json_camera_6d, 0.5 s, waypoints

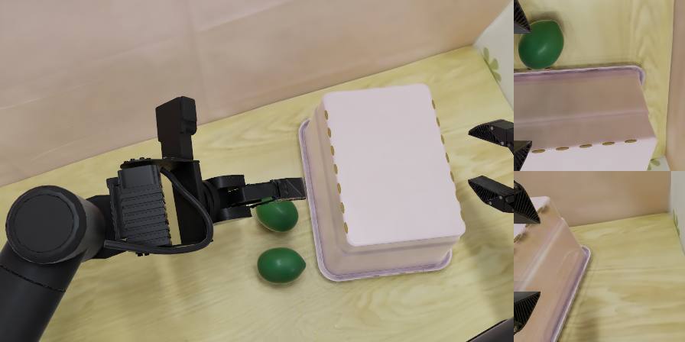R 313 -16 736, -32 -30 90, 14 92 35, 69. L 30 38 739, 61 0 79, 77 -24 -59, 101. Camera 825, 0 -36 -93
{"right": {"position": [0.313, -0.016, 0.736], "rotation": [0.937, -0.239, 0.255, 0.140, 0.925, 0.354], "gripper": 0.069}, "left": {"position": [0.030, 0.038, 0.739], "rotation": [-0.193, -0.971, 0.143, 0.768, -0.240, -0.594], "gripper": 0.101}}

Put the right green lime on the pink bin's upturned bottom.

{"right": {"position": [0.313, -0.017, 0.736], "rotation": [0.937, -0.241, 0.252, 0.141, 0.924, 0.356], "gripper": 0.068}, "left": {"position": [0.015, 0.043, 0.742], "rotation": [0.323, -0.941, -0.098, 0.805, 0.328, -0.495], "gripper": 0.101}}
